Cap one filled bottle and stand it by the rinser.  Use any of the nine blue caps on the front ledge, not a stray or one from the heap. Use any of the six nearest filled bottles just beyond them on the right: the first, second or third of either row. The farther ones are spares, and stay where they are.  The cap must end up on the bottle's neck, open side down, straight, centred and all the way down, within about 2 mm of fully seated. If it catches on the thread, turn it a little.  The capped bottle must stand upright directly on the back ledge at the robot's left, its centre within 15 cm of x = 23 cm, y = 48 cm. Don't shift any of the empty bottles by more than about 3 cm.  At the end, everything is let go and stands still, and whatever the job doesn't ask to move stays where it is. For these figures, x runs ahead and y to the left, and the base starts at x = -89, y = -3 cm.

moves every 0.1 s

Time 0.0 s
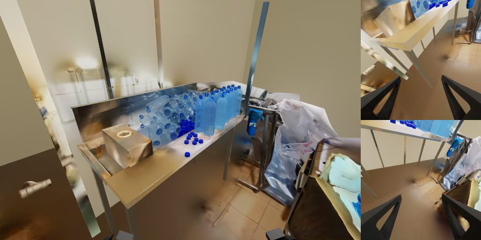C524 R573648329497538592595473514089e592649173 L452645327498536593594532489089e439648170 E500524

R495497499498496497500 L502487493501501497500 E501499
R488494498497492495500 L504478484501501495500
R486492498496490493500 L505471479502501494500
R490490500498494496500 L506487485500500495500
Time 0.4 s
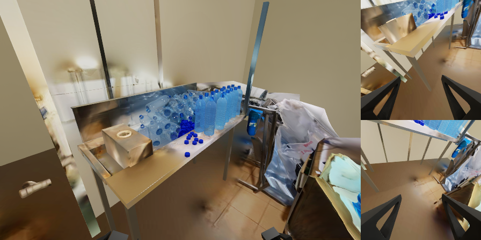C524 R570648328491543590591468524089e599649176 L454634322502532595595528488089e439646167 E500524

R490490500498494496500 L505488486499500495500
R486492498497491495500 L505481483500501494500
R484490498497489494500 L505472480502501493500
R492490500499494495500 L504484486500500495500
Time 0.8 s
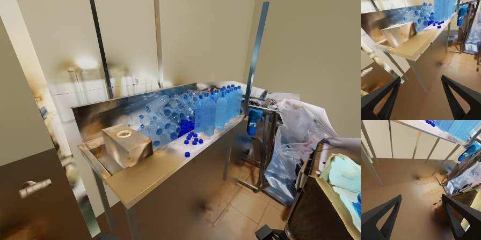C524 R566646327485548587586463535089e608647181 L456625316505529595597522488089e441644162 E500524

R491491500498494495494 L505486487499500495500
R485493497496491495494e517498516 L505480484500501494500
R484490498496490494500e522497520 L505472481502501493500
R493489501499495496500 L504484486501500495500
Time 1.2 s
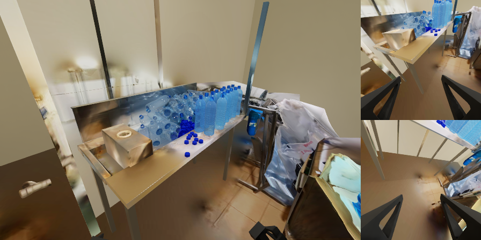C524 R562644327480554582579459546083e615646187 L457615310509526596598516486089e443643158 E500524

R490490500499493496500 L504486487500500495500
R487492497497491495500 L504480484500501494500
R485492496496490493500 L504474480501501493500
R493489501499494495500e511498518 L504483486500500495500
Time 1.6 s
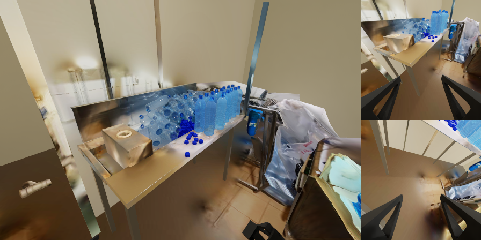C524 R558642326476559577570456556083e622644195 L459605304512523597598509485089e447641155 E500524

R492489501499494495495e506500518 L504486488500500495500
R484491498497491495495 L504478486501501494500
R482492496496490495500e480513514 L503477485501501493500
R483485501497490494500e491498521 L504475487500500495500
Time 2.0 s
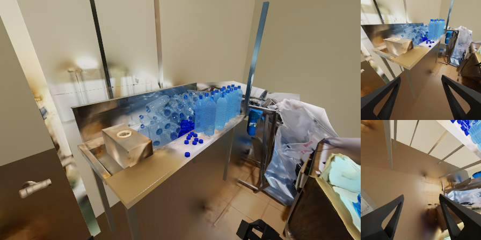C524 R553641325472565570558453566078e622645202 L461595299516519597599503484089e450639152 E500524

R478485499495488493500 L502478491499500497500
R478482498494485491495 L501478495
R485478502496486489495 L500479498
R485477502496486489495e513461535 L500479500
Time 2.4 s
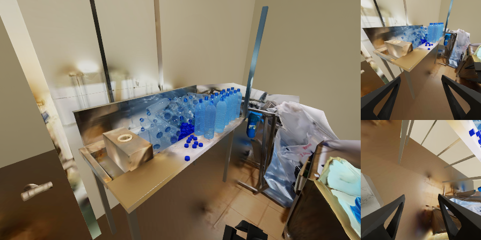C523 R543645318468575558538454580073e624643209 L459594292517519597598502483089e449638144 E500524

R482478500495485490500e506472540 L500479500
R479477501495486491500 L500480500
R477481499494485491500 L500481500
R483480502495485489495e494468536 L500478501
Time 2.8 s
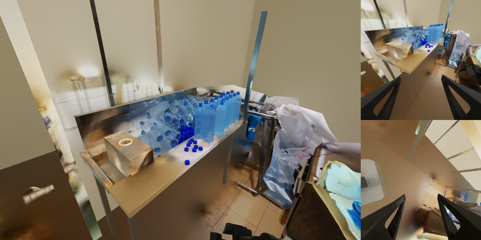C524 R535649320469584544515459590070e626641227 L460594296517519597598502482089e448637149 E500524

R482478503495485489495e486471532 L500478500
R476477501495486492495 L499479500e497477501
R474479497494485492500 L500481500
R480479503496485490500 L501481501
